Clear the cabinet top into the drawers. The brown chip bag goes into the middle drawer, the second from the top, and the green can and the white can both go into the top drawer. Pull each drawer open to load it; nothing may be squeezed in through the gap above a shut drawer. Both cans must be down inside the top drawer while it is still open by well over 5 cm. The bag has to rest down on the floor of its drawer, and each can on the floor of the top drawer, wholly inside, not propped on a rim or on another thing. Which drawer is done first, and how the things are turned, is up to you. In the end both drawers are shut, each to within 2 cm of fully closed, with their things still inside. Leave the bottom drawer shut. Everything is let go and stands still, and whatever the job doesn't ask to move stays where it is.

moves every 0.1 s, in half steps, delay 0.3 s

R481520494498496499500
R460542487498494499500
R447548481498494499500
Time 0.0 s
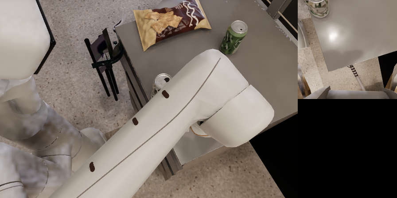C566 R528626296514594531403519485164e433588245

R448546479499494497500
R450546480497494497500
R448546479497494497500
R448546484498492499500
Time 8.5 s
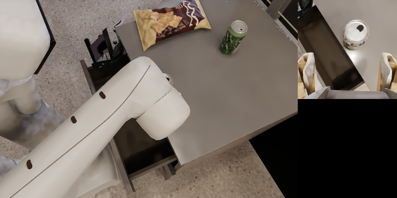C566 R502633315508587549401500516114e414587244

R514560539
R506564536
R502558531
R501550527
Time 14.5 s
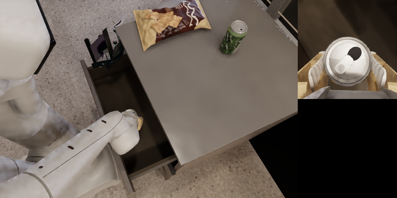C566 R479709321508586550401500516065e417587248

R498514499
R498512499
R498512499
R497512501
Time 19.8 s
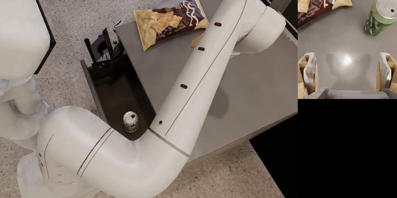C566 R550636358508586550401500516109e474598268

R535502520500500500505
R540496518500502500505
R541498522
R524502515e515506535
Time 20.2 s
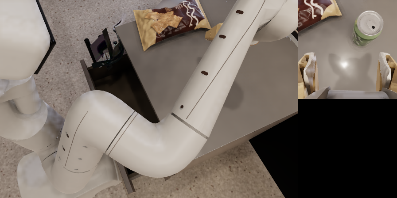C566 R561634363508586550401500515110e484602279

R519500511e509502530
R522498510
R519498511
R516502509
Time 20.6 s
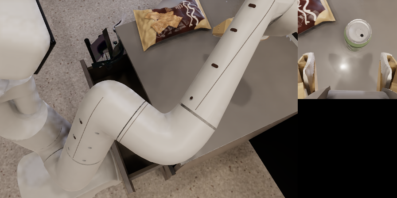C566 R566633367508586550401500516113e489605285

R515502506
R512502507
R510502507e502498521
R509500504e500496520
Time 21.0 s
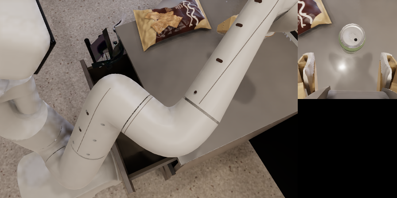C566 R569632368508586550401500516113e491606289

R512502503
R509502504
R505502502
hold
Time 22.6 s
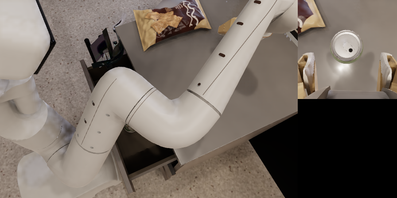C566 R573643376508586549401501515113e493608294

R500522509
R501514507
R499512506500500500460
R501506503500500500460
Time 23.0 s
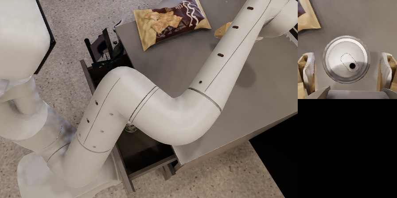C566 R574651380508587549401500515113e494609295

R500502500500500500460
R500502500500500500460
R500500500500500500462
R500500500500500500462
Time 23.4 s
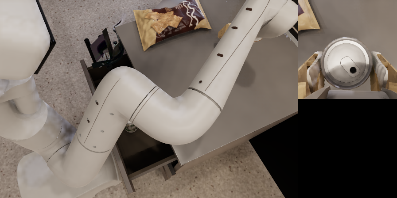C566 R574653381508587549401500515072e494609295

R500500500500500500462
R496472498
R493446497
R494430499
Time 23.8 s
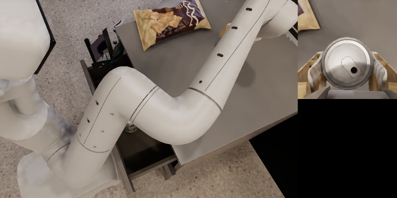C566 R574653381508587549401500515072e494609296

R492434499
R496458500
R499480502e492490508
R500490500e493492506
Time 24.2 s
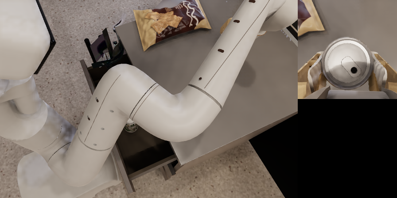C566 R573644380507587548401500515072e494609297

R500490500
R500490500
R500490500
R500492500
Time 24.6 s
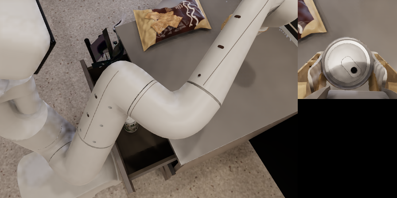C566 R573643380507587549401500515072e493608299

R500494500
hold
hold
hold
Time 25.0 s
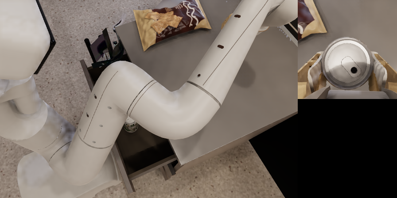C566 R572642380508587549401500515072e493608298

hold
R478500480
R457500459
R446494444
R446492444
R445496447
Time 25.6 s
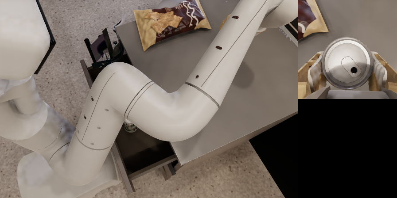C566 R568642377508587549401500515072e489605293

R447496446
R447496446
R447496446
R446498448
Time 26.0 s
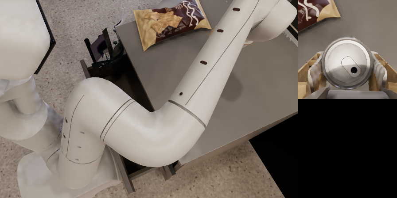C566 R558642367508587549401500515072e479598280

R446498448
R445498447
R445498447
R446498448
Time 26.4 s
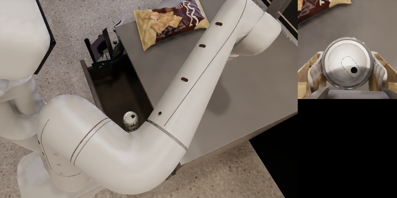C566 R549642358508587549401500515072e470594270

R446498448
R446498448
R446498448
R446500448
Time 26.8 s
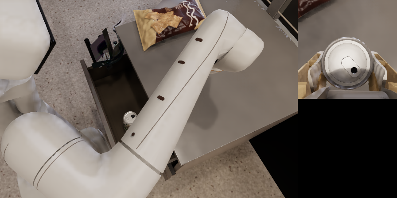C566 R538641347508587549401500515072e458590260

R446500448
R446500448
R446498448
R446500448
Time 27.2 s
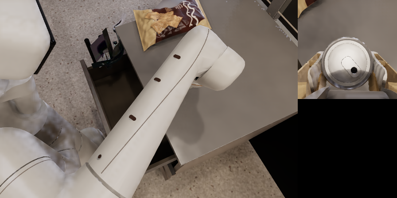C566 R526641336508587549401500515072e444588251

R446500448
R446500448
R446500448
R446500448
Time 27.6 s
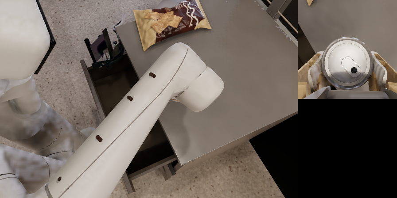C566 R517641327508587549401500515072e432587246

R446500448
R446502448
R446504448
R449512447
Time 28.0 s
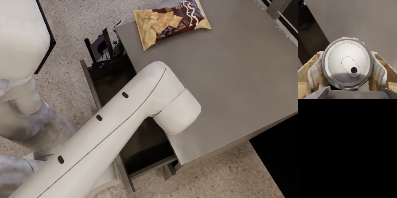C566 R506641317508587550401500515072e418587242

R451520448
R457536455
R462550462
R473562473
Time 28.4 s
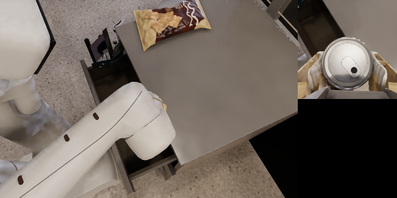C566 R495643307508587549401500514072e405589240

R482568481
R490572489
R493574495
R496574498
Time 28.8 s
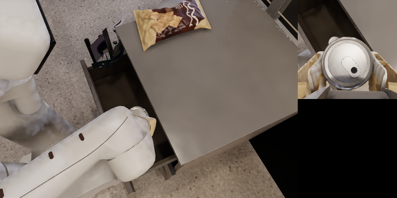C566 R489653301508586550401501515072e396590239

R496576498
R496578500
R496578500
R496578500
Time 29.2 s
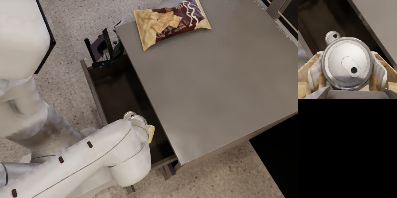C566 R489668300509586550401502516072e396590239

R496578500
R494578499
R495578498
R495578498
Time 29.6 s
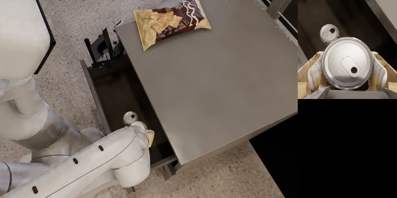C566 R489681300509586550401502516072e400589240

R494576499
R494550499
R494542499
R496544500
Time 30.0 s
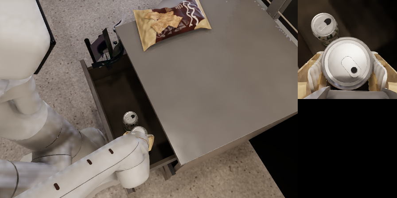C566 R489698300509586550401502516072e408588241

R493548497
R495536498
R494528499
R496526500
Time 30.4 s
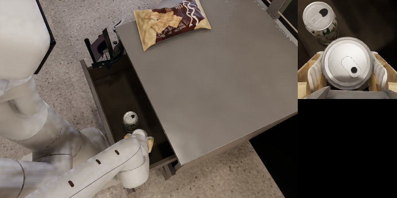C566 R489704300509586550401502516072e413587242

R495524498
R494522499
R494518499
R494516499
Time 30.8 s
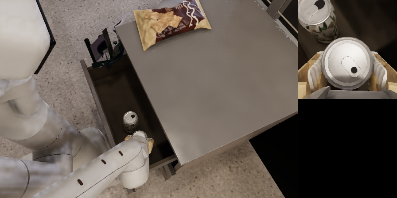C566 R489709300509586550401501516072e418587243

R496516498
R496514498
R495512498
R494512499
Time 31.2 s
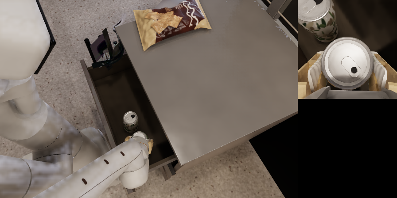C566 R489712300509586550401501516072e420587244

R494510499498500504524
R496506498498500504524
R496504498499500502520
R495506496
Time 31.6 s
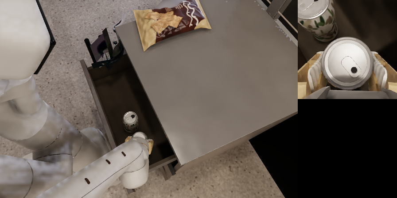C566 R489713300509586549401501516073e421587244

R493508495
R495506498
R496504498
hold
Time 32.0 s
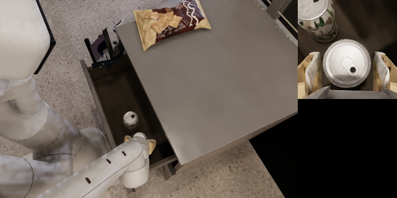C566 R489713300508587549401500516094e422587244

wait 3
R500470496
R500442491
R503410484501500498500
R499398478499498497500
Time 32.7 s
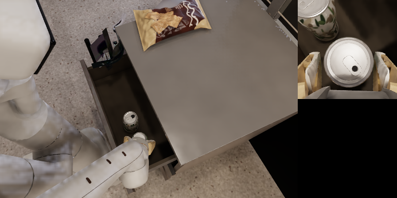C566 R488713300507587549401499515094e420587244

R483424464493490495500
R465458454486482496500
R454482451484480497500
R451490452484478497500
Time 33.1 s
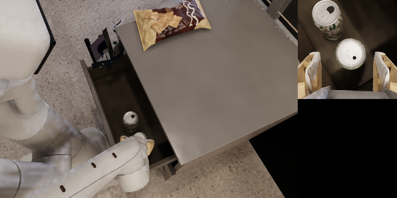C566 R485696295505588547401499511094e406588241

R447496451481478498494
R449496451481478498494
R447496451483476499494
R447498451483476499500
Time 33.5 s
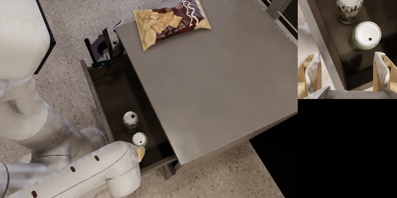C566 R476694286499593537400500497093e396590239

R447498451482478496500
R447496451482478496500
R447496451481476498500
R449498451481476498500
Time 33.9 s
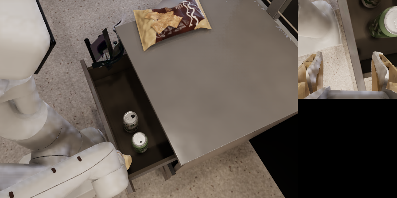C566 R464694274493597522402499478087e384593239

R459522460486482498495
R469548467489486500495
R484564482494492499500
R495568496e532486507
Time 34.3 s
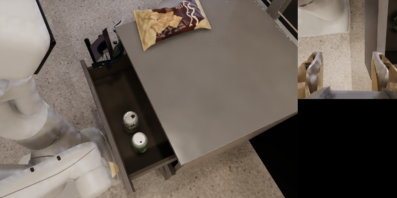C566 R454695266492599510407496464086e376596239

R508556501
R515546505500500500500
R524526510502498496505
R527512512502498495505
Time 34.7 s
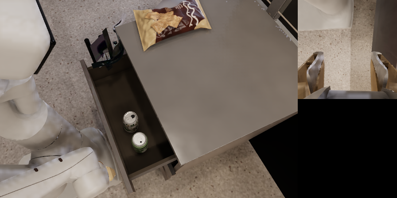C566 R452708263492600506408496461083e378595239

R544510519502500490517
R559514526501500487515
R573516537504498482527
R568518539503498484520
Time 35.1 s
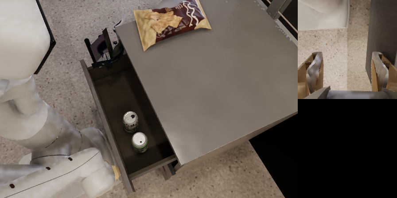C566 R457713264496600507408499461091e387593239

R565520535502498486527
R562520532502498486518
R564520533502500486526
R559520530501500487519
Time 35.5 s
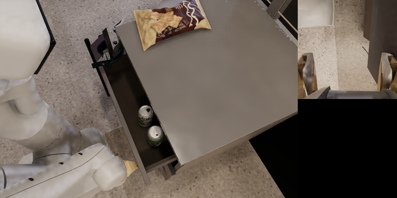C566 R470716270507599508408510461119e397591239

R537512521501498492511
R530510517501498494516
R536510513501500492514
R531510514501498494508
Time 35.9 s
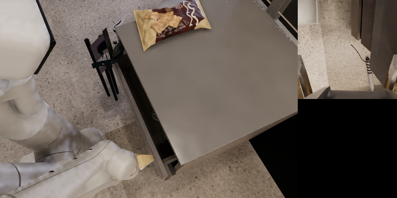C566 R482720275517598509410519461148e409589241

R528506517
R517504512
R515500511501500498500
R516498509
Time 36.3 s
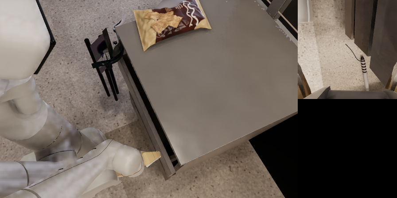C566 R489722278522597509411523461162e416588242

R517498512
R515498511
R513500510503500497500
R511500509
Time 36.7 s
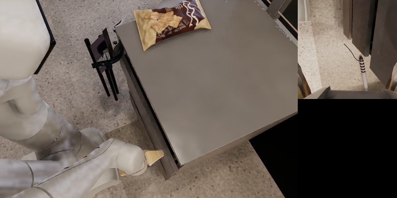C566 R491723279522597509411524461163e420588243

R512498507
R512498507
R510498507
R504498506
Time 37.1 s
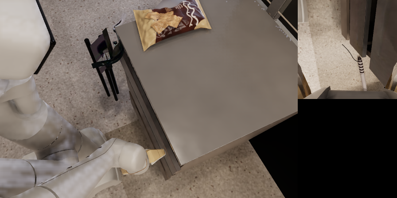C566 R493723280523597510411525462163e422588243

R503498503
R503498503
R503498503
R503498503
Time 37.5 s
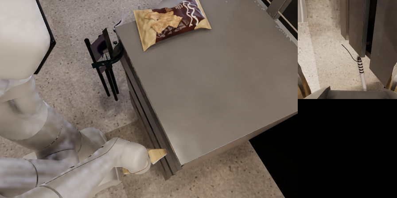C566 R494723280523597510411525462163e423588244

R503498503
R503498503
hold
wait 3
R478522499
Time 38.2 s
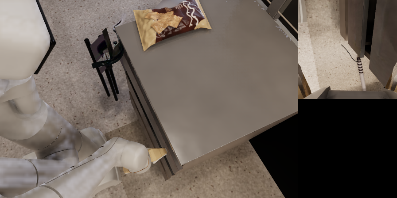C566 R494722281523597510411526462163e423588244

R457542499498500499500
R460562491
R477568492
R486568492495496502500
R491548492497494503500
R493554490496496505500
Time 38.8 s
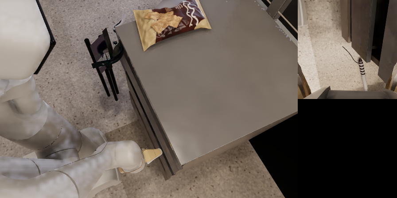C566 R489731282525596511411527464163e428587248

R496566489
R491578492498502505500
R493580490498504505500
R498580490498506505500
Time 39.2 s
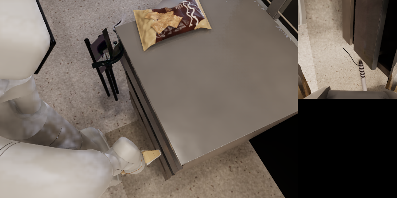C566 R490743282525596511413527459163e447589257

R514566502499504506500
R530550507498504505500
R543536512
R547530516e551530514
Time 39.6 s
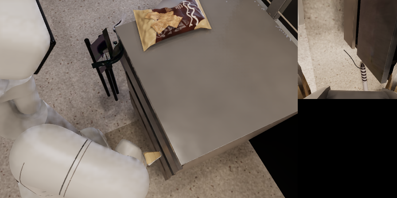C566 R491756283524597510412526460163e466597260

R545528513e544530509
R537530510
R522532505
R513534501
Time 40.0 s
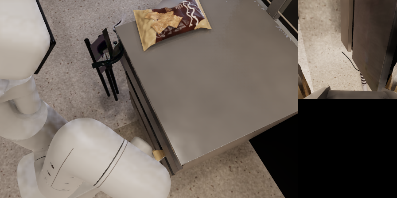C566 R502763287523597510412525461163e480605264

R505532498
R502530495
R486516487499502502489
R471504481498502504489
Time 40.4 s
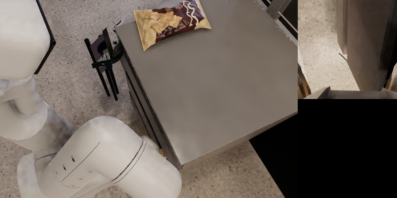C566 R506769289523597510412525460163e486610265

R459494478498500505476
R447490470496500509481
R433486464490500518467
R426484461486500522475
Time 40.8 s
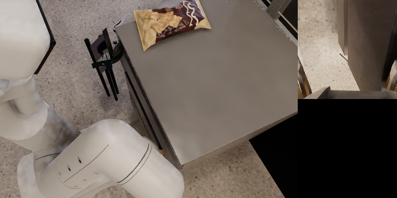C566 R504770288522597509411524461147e487611265

R424486458481498522483
R428486460479496519494
R433486464480496515494e494484543
R434486467480494515500e495490537
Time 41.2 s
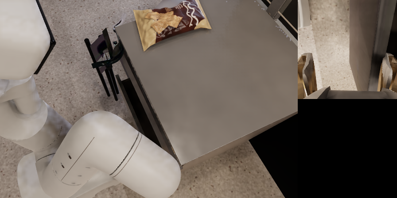C566 R490767282509600501408509461114e484606270

R432488466479496517495
R432488466481496518500
R432486466481494518495
R435486465482494516500
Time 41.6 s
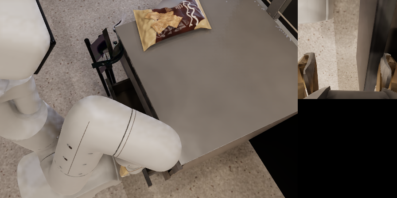C566 R476764276497599487409492460109e484604280

R436488466482496516495
R436486466479496517500
R435486465479494517495
R435488465481494518500e515522506
